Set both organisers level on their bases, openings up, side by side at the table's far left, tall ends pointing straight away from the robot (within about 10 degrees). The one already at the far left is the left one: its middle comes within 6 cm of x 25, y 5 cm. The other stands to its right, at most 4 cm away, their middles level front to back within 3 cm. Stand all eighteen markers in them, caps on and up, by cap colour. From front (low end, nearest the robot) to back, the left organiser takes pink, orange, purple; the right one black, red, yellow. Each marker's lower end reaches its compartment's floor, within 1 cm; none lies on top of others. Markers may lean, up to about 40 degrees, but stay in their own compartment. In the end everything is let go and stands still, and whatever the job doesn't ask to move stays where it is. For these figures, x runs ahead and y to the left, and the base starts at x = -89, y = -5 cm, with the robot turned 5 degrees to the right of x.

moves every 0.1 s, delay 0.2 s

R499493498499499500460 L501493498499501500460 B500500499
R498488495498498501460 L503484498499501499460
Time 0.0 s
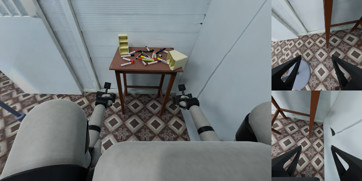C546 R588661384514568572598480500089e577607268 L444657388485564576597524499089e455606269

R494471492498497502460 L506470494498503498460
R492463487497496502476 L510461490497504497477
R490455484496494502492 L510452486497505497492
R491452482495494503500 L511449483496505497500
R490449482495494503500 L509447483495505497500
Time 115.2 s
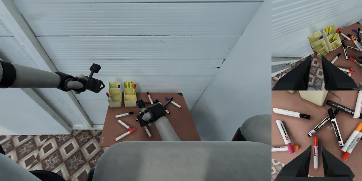C546 R512651334484593534590499544029e555611252 L448608369530571564591501458029e425514276

L500502499
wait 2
R498511504
R495520510499499500500
R494525511
R497521513
R497513510
R500509506
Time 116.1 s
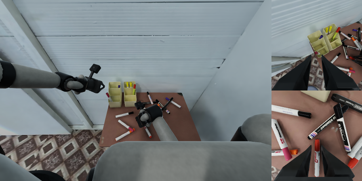C546 R509659336483593532589500545029e554611254 L448609369530571564591501458029e425514276

R501504505501500500471
R501502505501500500471
R502502504501500500482
R502502504501500499483
R502502503501500499483
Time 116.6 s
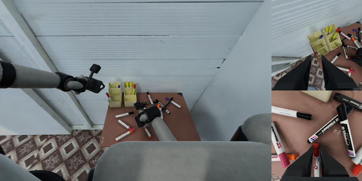C546 R508661337483593532589501546018e553611255 L448609369530571564591501458029e425514276

R502496503
R501489503502500500490
R499478505506499503490
R498470506509498506490
R496469508512497509490
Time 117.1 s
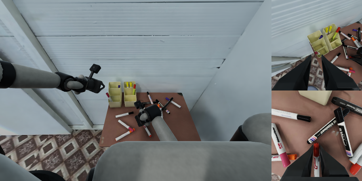C546 R508654339480590538589501546018e555611254 L448609369530571564591501458029e425514276

R492470512514497511490
R488468515514496511490e509501492
R485465519515496512490
R483460526516497512490
R482460529515497512490
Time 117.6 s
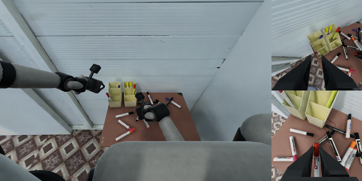C546 R504638347463574556586504551018e559611252 L448609369530571564591501458029e425514276

R480459533516496512490
R480456538517496512490
R479460538516496512490
R478462537515497512490
R478465536515497512490
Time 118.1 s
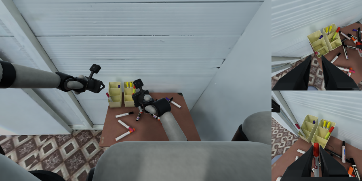C546 R494617363446546570581506558018e558610257 L448609369530571564591501458029e425514276

R478465535516496513490e491496522
R482472532516496513490e492496520
R483476530516497512490
R487485522513497510490
R490491514510497508490
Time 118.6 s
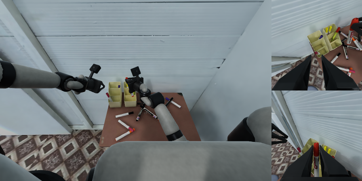C546 R484602380435512575576505565018e553608266 L448609369530571564591501458029e425514276

R495494511508499506490
R495497508506499505490
R496497505504499504490
R497498506505499505490
R496499506507498506490
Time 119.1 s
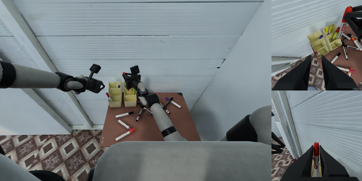C546 R481599385433495574574504567018e549606270 L448609369530571564591501458029e425514276

R496502507508498506490
R498501504505499504490
R499500503503499504490
R499499502504499504490
R499502502503499503490
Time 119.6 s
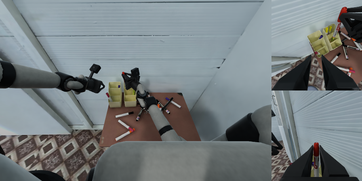C546 R479599387432481571572502570018e546605273 L448609369530571564591501458029e425514276

R499502501
hold
R501498501
hold
hold
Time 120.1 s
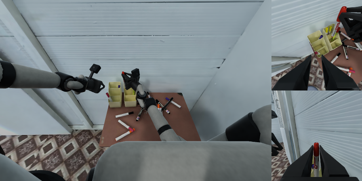C546 R479600388431479570571502571018e545605274 L448609369530571564591501458029e425514276

hold
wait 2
R500506501
R500512501
R500525501
R499533501499499499490
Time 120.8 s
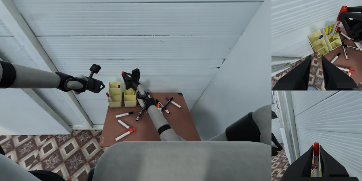C546 R480603388432478570571503570018e545604275 L448609369530571564591501458029e425514276

R499538500
R499535500
R497521500
R496516501
R497515501
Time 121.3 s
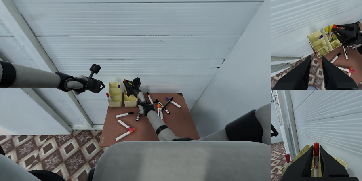C546 R480620388431480570571504571018e542602279 L448609369530571564591501458029e425514276

R498516501
R498511499
R497502500501500500514
R497498501501500500508
R498499501501499500506
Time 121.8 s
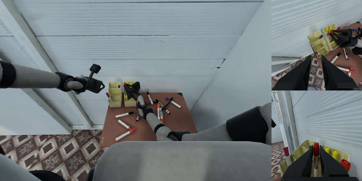C546 R480625388431479570571503571019e541599283 L448609369530571564591501458029e425514276

hold
R499502500
R498501499
R502502496
R507503493
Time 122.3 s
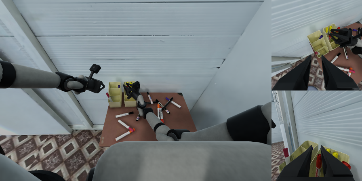C546 R480624389431478569570503571026e541599283 L448609369530571564591501458029e425514276

R513503488499499497500
R520510484498497494500
R524511484500495489500
R524510486500492486500
R525506488501490484500
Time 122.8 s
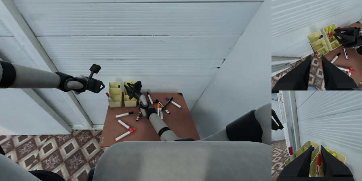C546 R486622383425484564565494576026e551604276 L448609369530571564591501458029e425514276

R525505490501489483500
R529506492502489482505
R532503494502489482505
R536504495502489482500
R538505496502489483500
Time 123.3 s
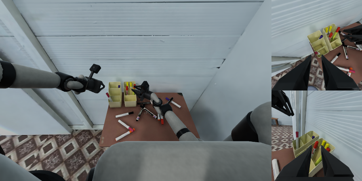C546 R497624378413505549547477585030e567604273 L448609369530571564591501458029e425514276

R541507497502490483500
R539506497502490483500
R526503499501494489500
R527502501501494490500
R532505498501491487500
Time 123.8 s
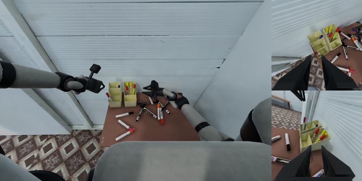C546 R516627377411530534523465591030e582597275 L448609369530571564591501458029e425514276

R527504500502493489500
R532507502502494488500
R534510498501491486500
R528507500501493489500
R530506502502494488500
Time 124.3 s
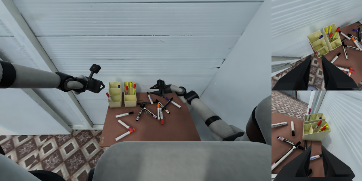C546 R527629375414545523503460592030e589592278 L448609369530571564591501458029e425514276

R534508499502491486500
R528506500501494489500
R530507502501494488500
R534510500501490485500
R525506502501494490500
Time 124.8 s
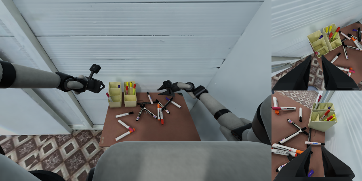C546 R541632375422561514484459590030e593585283 L448609369530571564591501458029e425514276

R523504503502494490500
R529509500502490485500
R534511502502490482500
R529508503502490483500
R524509502502489484500
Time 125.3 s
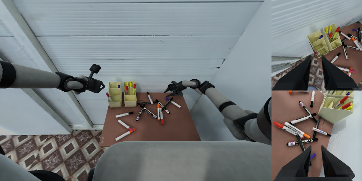C546 R556637375439579505460464585030e593578289 L448609369530571564591501458029e425514276

R520510502502489485500
R510505502501493491500
R507506502501494490500
R508509501502492488500
R506507501501493491500
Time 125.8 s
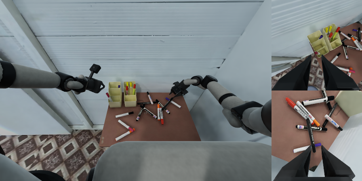C546 R566642376462592499438476575030e591573295 L448609369530571564591501458029e425514276

R501507501501496494500
R500507502501497495500
R500507501501496496500
R499505502501497497500
R499506502501498497500
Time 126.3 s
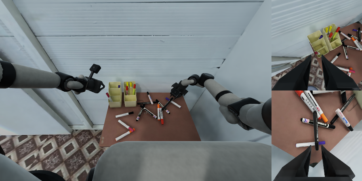C546 R567646375473596496430483570030e589572297 L448609369530571564591501458029e425514276

R498507502
R498506501
R498502500
hold
hold
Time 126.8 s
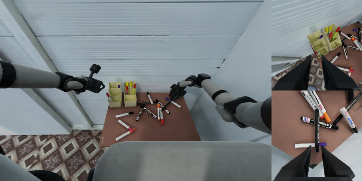C546 R567648375476597496428485568030e587572299 L448609369530571564591501458029e425514276

hold
hold
R498511502
R496521502
R493525499
R488521500
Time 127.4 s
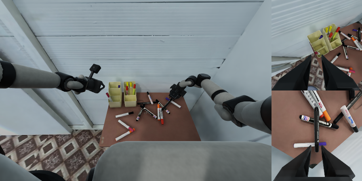C546 R568652376477597497429485569030e584571300 L448609369530571564591501458029e425514276

R490514500
R491511497
R493507498499499501470
R499506497499500500470
R501504497499500499483
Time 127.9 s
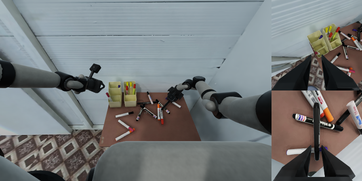C546 R564657377476597497428484568018e576571305 L448608369530571564590501457029e425514276

R501504497499500499483
R503503498500501500483e495500500
R504497498e496495500
R504491498500500499490e495490498
R502482501504498497490e515510478
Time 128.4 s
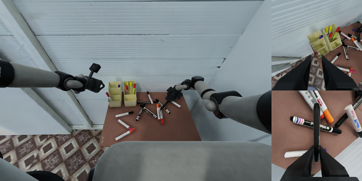C546 R563656376475597497428483567018e577572303 L448608369530571564591501458029e425513276

R497483502505498498490e516520473 L499498501
R496482496506496498490e516523469
R490487486508493495490
R481482491513491494490
R475480493514491494490
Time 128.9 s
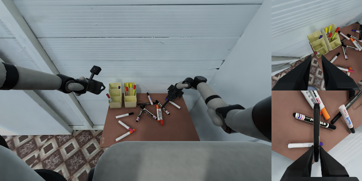C546 R562651374480598509424479562018e581582290 L447611366531571563590500457029e423515275

R470482492514491494490
R464483491515491493490
R458481492515490494490
R457482493513491496490e501505489
R461484495511492497490e500502493
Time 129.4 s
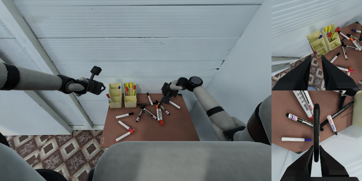C546 R550639375490594534413476542018e589591279 L450612367531571564590500457029e427515276

R466486495510493497490
R463486495510493498490
R459485495510493498490
R456485495510493498490
R470489496506495500490
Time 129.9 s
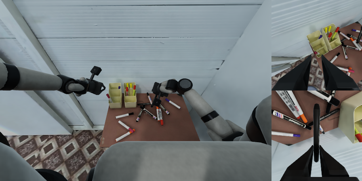C546 R533632374495585552406478526018e587594276 L450612367531571564590500457029e427515276

R471490496506495500490
R466487497509494499490
R455485493510491498490
R468488495506494500490
R471489498507495500490
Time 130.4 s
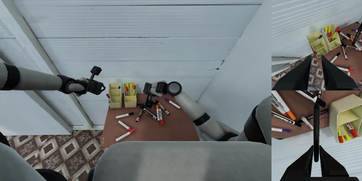C546 R521628373495578562403481516018e583596276 L450612367531571564590500457029e427515276

R466485500511494498490
R456486495510491498490e492494510
R457486497511491498490e494490513
R462487501513492496490
R468489500510493497490
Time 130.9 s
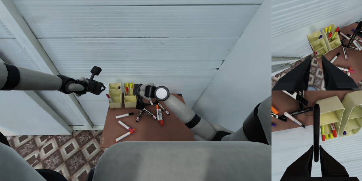C546 R506622372492567574401484503018e579595279 L450612367531571564590500457029e427515276

R465491498510492497490e496485517
R467492501512492496490e498480521
R473493500510492496490
R479494502509493497490
R479496501509493497490e497483515
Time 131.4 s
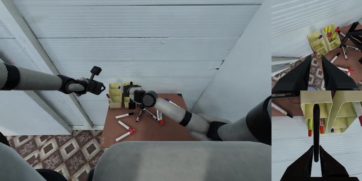C546 R492618374488550586401494490018e576589287 L450612367531571564590500457029e427515276

R479500498508493497490e498480517
R484498499506494498490
R489497502506495498490
R488500500507495498490e498480514
R488503499507494497490e497477516
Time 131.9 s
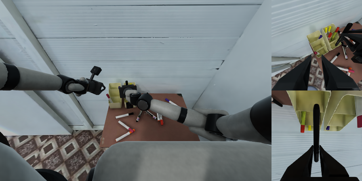C546 R487617376484539591401500483018e574584292 L450612367531571564590500457029e427515276

R491501501506495497490
R493498502505496498490
R492500499505495499490
R493503496502496499490
R497502498
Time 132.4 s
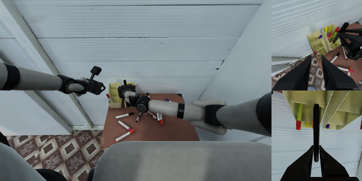C546 R483618377480530593403506477018e573578296 L450612367531571564590500457029e427515276

R496500497
R497501497
R498502497
R498502496
R498502497
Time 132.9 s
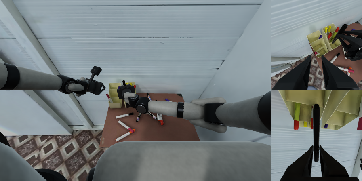C546 R483618377479529593403507476018e572576297 L450612367531571564590500457029e427515276

R499501498
R499501498
hold
hold
hold
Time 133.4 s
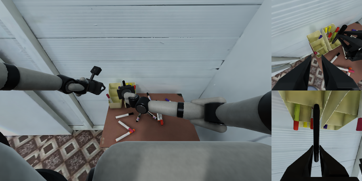C546 R483619377479530593403507476018e572576297 L450612367531571564590500457029e427515276

hold
R499503499
R498507498
R497517497
R496524496e486497503
R497529497e484499502
R497527500
R497520502
